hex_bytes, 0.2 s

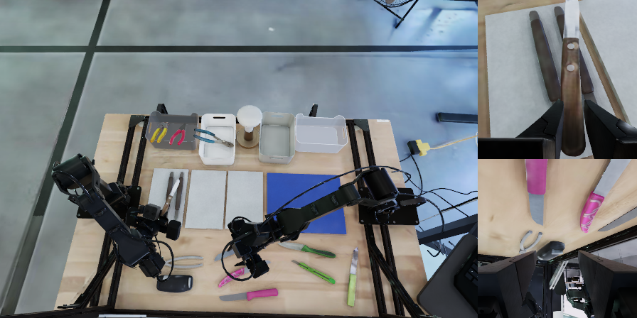R -17 948 102, -63 70 -33, 46 0 -89, 47. L -260 954 245, 21 70 68, 95 1 -30, 16. Camera 1024, 0 90 43, 100 0 0

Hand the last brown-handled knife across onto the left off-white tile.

82F8728228277FE81F66180C79782786880E78AFFF
